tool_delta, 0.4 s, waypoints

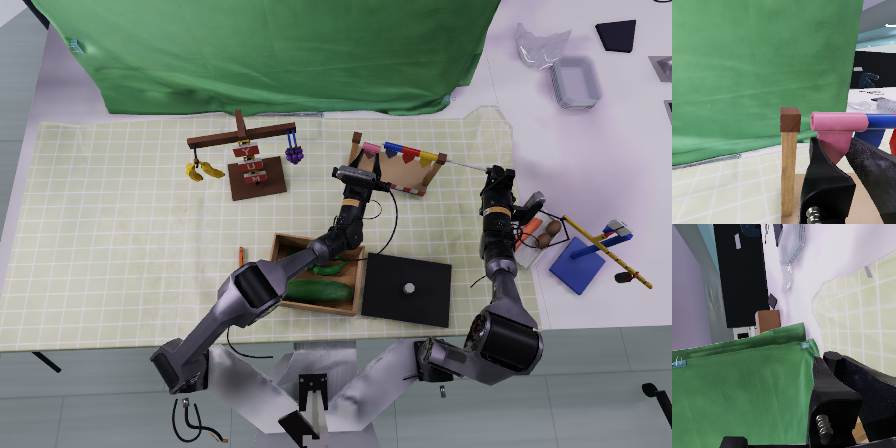R 436 859 410, 24 34 91, -7 94 -33, 17. L 133 880 460, 28 2 96, 96 -1 -28, 29. Camera 1045, 5 95 30, 100 -6 0

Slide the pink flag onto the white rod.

R498500501500500500494 L492494517501498500490
